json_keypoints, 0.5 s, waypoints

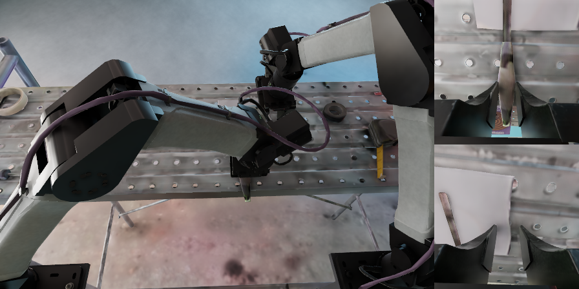R 428 -181 20, 36 3 -93, 8 -100 0, 39. L 256 -87 20, 56 1 -83, 2 -100 0, 28. Camera -82 2 598, 58 -4 -81, -4 -100 1
{"right": {"points": [384.4, -184.7, 132.1, 425.4, -151.4, 20.4, 430.4, -210.0, 20.3]}, "left": {"points": [188.8, -88.5, 119.0, 256.9, -110.9, 19.7, 256.0, -62.8, 19.9]}}

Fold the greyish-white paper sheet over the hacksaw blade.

{"right": {"points": [384.1, -184.6, 132.3, 426.9, -171.4, 20.5, 428.3, -191.3, 20.5]}, "left": {"points": [188.0, -87.6, 119.1, 255.4, -95.4, 19.6, 255.1, -75.4, 19.9]}}
